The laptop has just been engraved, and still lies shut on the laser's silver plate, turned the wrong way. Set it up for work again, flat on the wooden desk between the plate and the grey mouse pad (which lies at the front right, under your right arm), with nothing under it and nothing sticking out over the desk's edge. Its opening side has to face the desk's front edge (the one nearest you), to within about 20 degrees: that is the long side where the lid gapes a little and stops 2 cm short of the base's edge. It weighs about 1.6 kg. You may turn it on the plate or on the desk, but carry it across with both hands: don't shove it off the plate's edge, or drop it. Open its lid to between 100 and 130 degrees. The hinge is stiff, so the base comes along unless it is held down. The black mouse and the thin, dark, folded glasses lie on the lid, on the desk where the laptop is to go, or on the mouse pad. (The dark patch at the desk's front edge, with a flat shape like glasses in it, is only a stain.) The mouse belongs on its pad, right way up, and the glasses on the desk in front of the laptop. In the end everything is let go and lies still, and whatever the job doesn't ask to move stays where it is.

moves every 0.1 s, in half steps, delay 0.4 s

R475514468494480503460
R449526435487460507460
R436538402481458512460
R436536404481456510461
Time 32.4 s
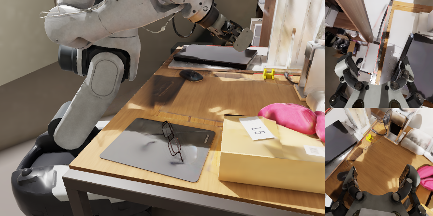C528 R559540423574562527535500406121e440524420 L574535574580560499496504400121e452528572

R436536406481456510472e474376364
R437534408481456512487e479296327
R423544409478450516500e516258334
R416548408478444518500e556276372
R410550406478438518500e581316406
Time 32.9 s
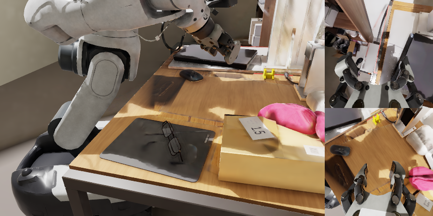C528 R548546410560568543563494423063e437516406 L574535574580560499496504400121e452528572

R406552405480434520500e590366435
R404552401480432522500e586418455
R404550399480432522500e581452468
R407546397480436520500e572474477
R414542398482440518500e563490484
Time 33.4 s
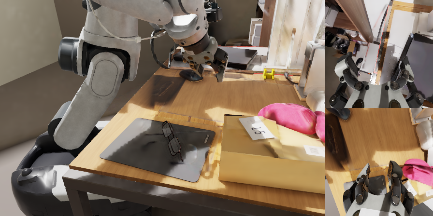C528 R536552389542576549584487448051e438476377 L574535574580560499496504400121e452528572

R422538403483446516500
R433534412485452512500
R463520451491474507500
R489508487496494504500
hold
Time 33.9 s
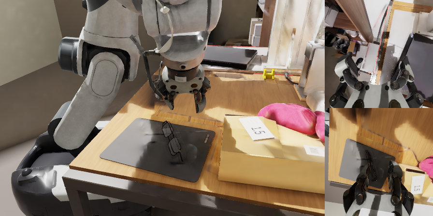C528 R514563364503588547600495503051e454465370 L574535574580560499496504400121e452528572

hold
hold
hold
R499530508
R500560518
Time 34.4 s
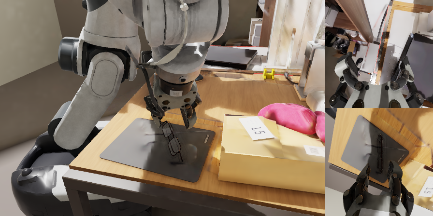C528 R508566356492591541598500519051e461465369 L574535574580560499496504400121e452528572

R500562516
R501552506
R500536500e522516500
R500524498e510516501
R512508501
R510506501
R510506501500500496494
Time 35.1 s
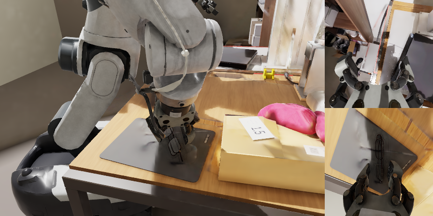C528 R507579358491591541598501519051e467467369 L574535574580560499496504400121e452528572

R510506501498500496494
R506506499498498498488
R504506500498498498488
R500506498498498500488
R498500498500502500488e508498499
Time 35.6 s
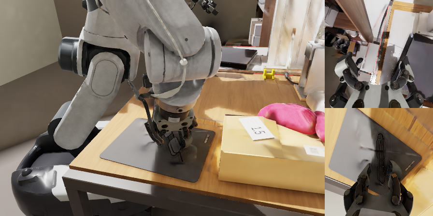C528 R507580358492590542598500518044e467469369 L574535574580560499496504400121e452528572

R494500497498500502488
R490500497498500502488
R496500500500500500488
R498500500500500500490
R498500500500500500490
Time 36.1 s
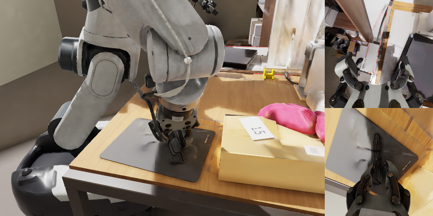C528 R508580358493591541598499519024e468469369 L574535574580560499496504400121e452528572

R498500500500500500491
R498502500500502500494
R498502500500502500494
R498486500500500500504
R498470500
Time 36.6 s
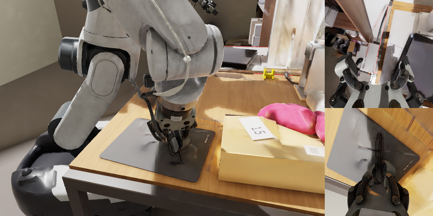C528 R508580358492591541598500520016e467468369 L574535574580560499496504400121e452528572

R502446500e440514506
R504432502e437514508
R516454502503504494500
R514482501501502494500
R506496499
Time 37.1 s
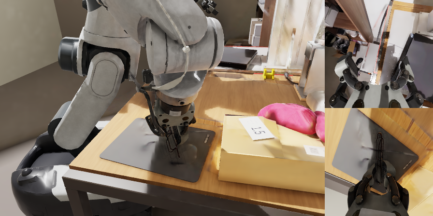C528 R507577358491591541598501520015e465468369 L574535574580560499496504400121e452528572

R504498500
R504498500
R504498500
R504498500
hold
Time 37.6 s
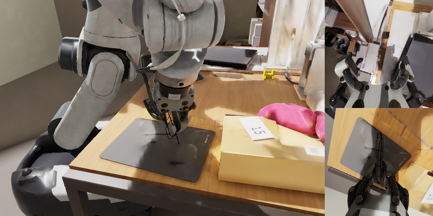C528 R507569358491591541598501519015e457470370 L574535574580560499496504400121e452528572

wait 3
R497496549500506500500
R491490595500512500500
R488486624504514498500
R488486624504514498500
R490486624502514498500
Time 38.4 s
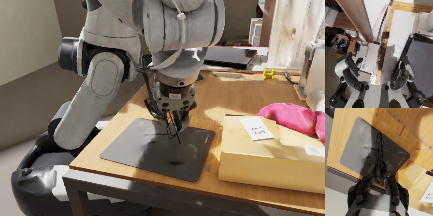C528 R508569360492591541598500518015e455470370 L574535574580560499496504400121e452528572

R474492619500510504500
R468496622501510506500
R474498623502512504500
R476502625502512504500
R480506625502514502500
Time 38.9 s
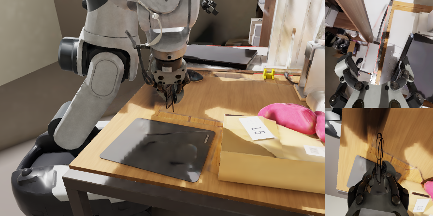C528 R508566385500591542600497505015e442467374 L574535574580560499496504400121e452528572

R484508626504514500500e477536514
R482510626504514500500e489538509
R486514624504514500500
R482518622504512502500
R484530584502504502500
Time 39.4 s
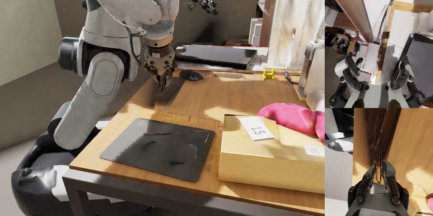C528 R502566418503591541600500492015e436467376 L574535574580560499496504400121e452528572

R486540544e522540498
R493544513e509536505
R499538506
R500528502
R498522500
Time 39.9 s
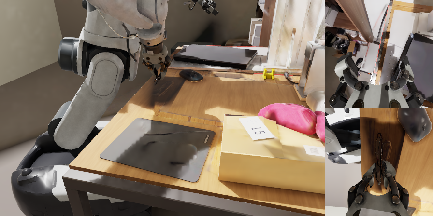C528 R499572443508591541598499481015e440474376 L574535574580560499496504400121e452528572

R498512500
R498506500
hold
hold
hold
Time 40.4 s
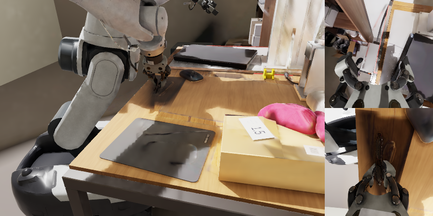C528 R499580444508591541598500482015e443480376 L574535574580560499496504400121e452528572

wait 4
R498500500500502502528
R498500500500502502528
R500500500500500500519
hold
hold
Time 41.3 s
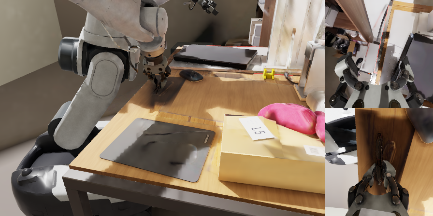C528 R499580444508591541598500482019e443480376 L574535574580560499496504400121e452528572

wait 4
R502464500
R502428500
R522428518500484498540
R543446532498468498540
R573470545496452496536
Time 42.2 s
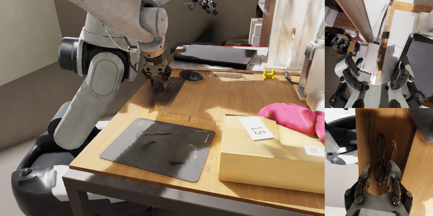C528 R499580444507591541598500481041e443480376 L574535574580560499496504400121e452528572

R583488550495444494516
R586502540489438495506
R589506545487428495500e808366602
R601506566489420495500e763412635
R599504585492420497500e705452646
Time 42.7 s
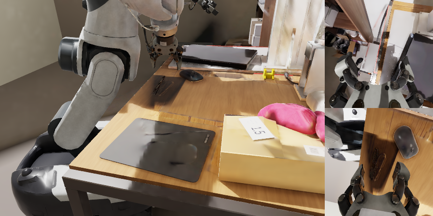C528 R506566451500590544600502498083e459476371 L574535574580560499496504400121e452528572

R558504559496452498500
R518506524498486498500
R494506501
hold
hold
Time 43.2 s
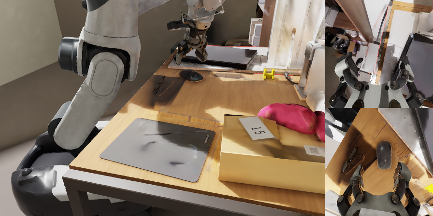C528 R528566463482593533587500548089e517452388 L574535574580560499496504400121e452528572

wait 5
R502532502500498500500
R504564504500496502500
R498570502
R498562500
R498542500e523512532
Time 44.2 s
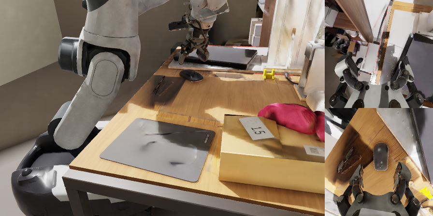C528 R529567465481593532586500551089e522453392 L574535574580560499496504400121e452528572

R498528498e521498532
R500514496
R504504496
R502502496500500498494
R502502496500500498494
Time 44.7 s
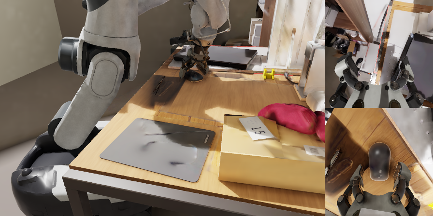C528 R529580466480592532585500552089e527460398 L574535574580560499496504400121e452528572

R501502494498500500488
R501502494498500500488
R501502494498500500488
R499502494498500500488
R499502494498500500488
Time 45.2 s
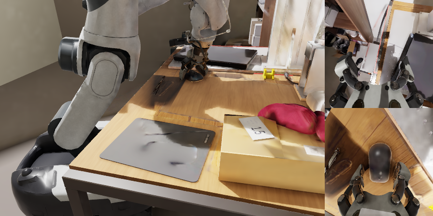C528 R529582466480592532585500553084e529459401 L574535574580560499496504400121e452528572

R499502494500500500488
R499502494500500500488
R499502492498502500488
R499502494498500500488
R499502494498500498488
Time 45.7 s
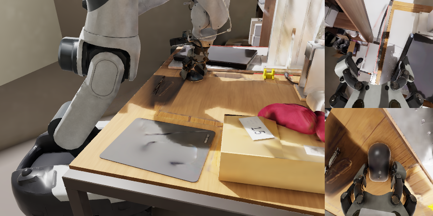C528 R529581466480592532585500553066e529459401 L574535574580560499496504400121e452528572

R499502494498500498494
R499502494498500500494
R499486494500500500494
R499472494500500500504
R504446500
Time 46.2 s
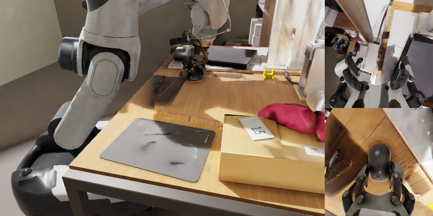C528 R529581466480593532585500553057e529459400 L574535574580560499496504400121e452528572

R504430502e480448484
R506452503e487462491
R506480501
R502496500
hold
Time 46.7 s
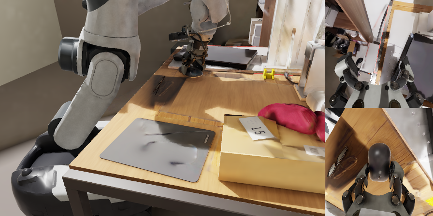C528 R528576465479593531585501553057e527455398 L574535574580560499496504400121e452528572

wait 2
R489494455500510500500
R477492408500520500500
R470492382500526500500
R471488386502526500500
R473488388502526500500
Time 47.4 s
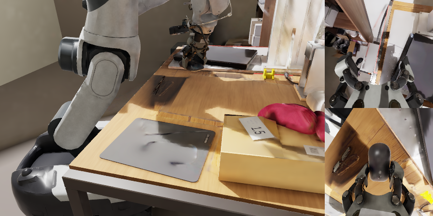C528 R529570465480593532585500553057e526451397 L574535574580560499496504400121e452528572

R475488390502528500500e355508434
R479488394504528498500e407464473
R483488391504528496500
R481492369496524498500
R475496366494522501500
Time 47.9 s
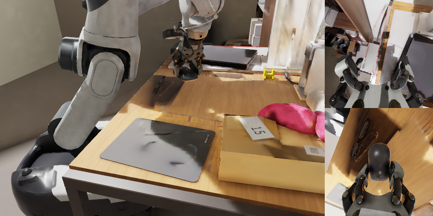C528 R520569434485593533593502536057e498448376 L574535574580560499496504400121e452528572

R471500370494522501500
R469504370496522500500
R471504372496522500500
R469506372496522500500
R469506374496522500500
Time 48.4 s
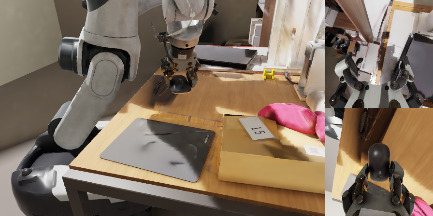C528 R514567407495592539599500514057e487437375 L574535574580560499496504400121e452528572

R469508374498522500500
R468514379498522500500
R466520379498522502500
R476534422498514502500
R486548461498508502500
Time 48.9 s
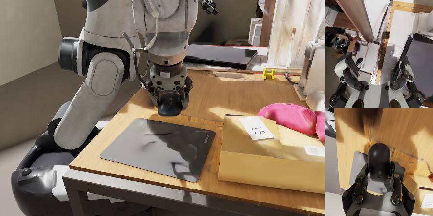C528 R507568377502592538600500494057e486436375 L574535574580560499496504400121e452528572

R493546493
R498540498
R500530500
R500522502
R500512500
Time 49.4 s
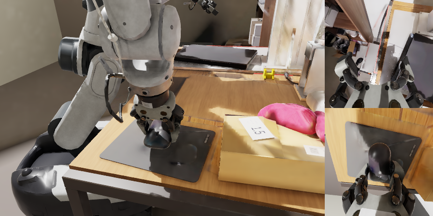C528 R502574357506593537598501482057e483447371 L574535574580560499496504400121e452528572

R500504500
hold
hold
R500502498500500500528
R500502498500500500528
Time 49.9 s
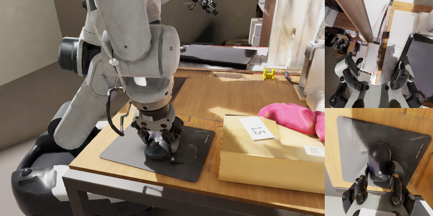C528 R502580357506593537598501481057e481453370 L574535574580560499496504400121e452528572

R504502498498500498520
R502500500500500498505
hold
hold
hold
